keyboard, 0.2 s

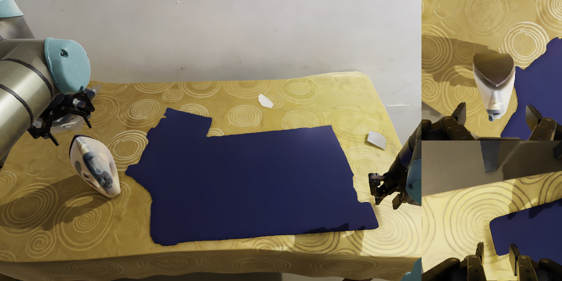R 390 682 341, 0 100 -1, -97 0 26, 36. L -371 502 457, 0 100 0, 82 0 58, 79. Camera 775, -6 77 64, 100 7 0

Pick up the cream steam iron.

R> x1 L> d1 f1 w1
